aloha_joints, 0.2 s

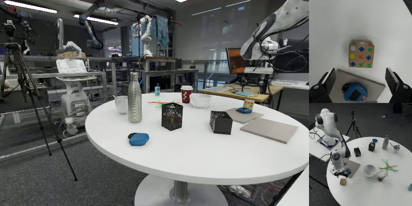R joints -31 40 -8 -91 9 131 23, 560 -428 104, 2 0 -100, -90 -43 -2, 87. Camera 71 625 300, 82 -51 -26, -53 -85 1
[-0.534, 0.691, -0.146, -1.587, 0.160, 2.283, 0.398, 0.99]

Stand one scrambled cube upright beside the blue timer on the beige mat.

[-0.529, 0.730, -0.161, -1.535, 0.161, 2.246, 0.454, 1.00]
